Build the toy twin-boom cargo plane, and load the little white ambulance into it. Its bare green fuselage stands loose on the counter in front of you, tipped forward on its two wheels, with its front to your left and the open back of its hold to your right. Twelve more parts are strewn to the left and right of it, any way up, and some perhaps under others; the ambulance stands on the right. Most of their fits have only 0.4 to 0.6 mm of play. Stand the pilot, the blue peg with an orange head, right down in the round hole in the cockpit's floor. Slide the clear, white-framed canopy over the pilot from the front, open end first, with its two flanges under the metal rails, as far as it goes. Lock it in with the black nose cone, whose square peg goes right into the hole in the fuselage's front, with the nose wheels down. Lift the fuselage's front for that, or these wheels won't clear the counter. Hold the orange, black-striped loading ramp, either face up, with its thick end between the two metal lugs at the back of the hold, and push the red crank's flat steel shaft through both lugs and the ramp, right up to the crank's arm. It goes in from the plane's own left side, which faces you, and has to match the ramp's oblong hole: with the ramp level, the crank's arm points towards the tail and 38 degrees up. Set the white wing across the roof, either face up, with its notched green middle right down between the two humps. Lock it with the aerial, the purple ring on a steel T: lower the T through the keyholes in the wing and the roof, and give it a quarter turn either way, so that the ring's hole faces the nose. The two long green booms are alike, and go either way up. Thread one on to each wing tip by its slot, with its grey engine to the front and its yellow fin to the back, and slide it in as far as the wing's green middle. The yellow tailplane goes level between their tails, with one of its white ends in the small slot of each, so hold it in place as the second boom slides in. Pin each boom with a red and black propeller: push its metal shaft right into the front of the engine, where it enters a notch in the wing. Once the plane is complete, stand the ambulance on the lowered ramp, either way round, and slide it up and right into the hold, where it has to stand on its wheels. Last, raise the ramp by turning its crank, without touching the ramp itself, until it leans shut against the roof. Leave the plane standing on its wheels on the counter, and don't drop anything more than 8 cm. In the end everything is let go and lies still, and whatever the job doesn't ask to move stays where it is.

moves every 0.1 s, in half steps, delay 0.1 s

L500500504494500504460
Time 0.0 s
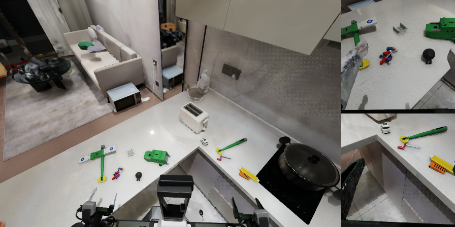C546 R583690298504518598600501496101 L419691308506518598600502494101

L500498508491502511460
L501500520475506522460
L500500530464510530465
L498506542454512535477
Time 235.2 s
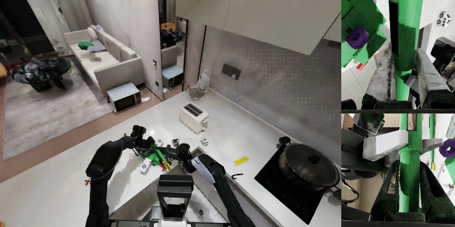C546 R475704372405502532500600494021 L475707379556576533564435542026

L498500500500500500488
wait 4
R500500500500500500514
R500498500500500500513
R500500500500500500510
hold
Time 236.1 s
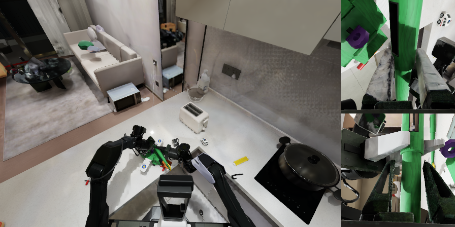C546 R475704372405502532500600494032 L475707379556576533564435542026

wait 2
R510502497
R518500497500502500500
R532498492
R543498489
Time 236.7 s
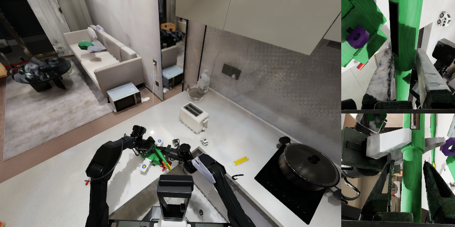C546 R476703371405501533499600495032 L475707379556576533564435542026

R549498487
R549496487
R537496490
R528496492
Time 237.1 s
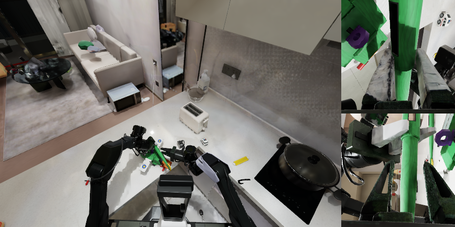C546 R484703369406501533499600495032 L475707379556576533564435542026

R514496495
R508498500
hold
hold
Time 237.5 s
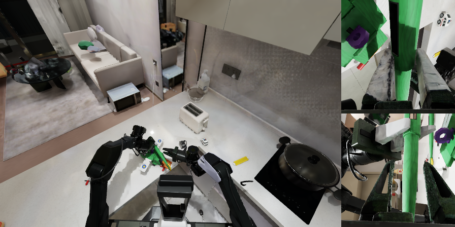C546 R486703368406501533499600495032 L475707379556576533564435542026

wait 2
R512496491496502494500 L500492502
R523492485491506490500 L498484502
R554470467481514483500 L509460517500492500490
R579448451475518475500 L518440529502486500490
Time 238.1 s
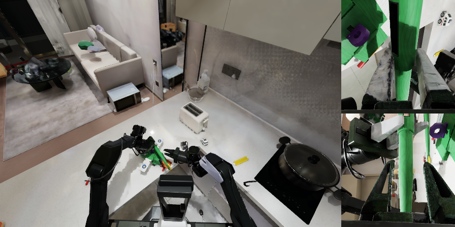C546 R490704366407508535504599488032 L475706379555577532564437544026

R596422436470522472500 L538436560506476500490
R604400434472524474500 L553450575506468502490
R606394432474524473500 L561494587506464502490
R604394430474524473500 L561530591506462502490
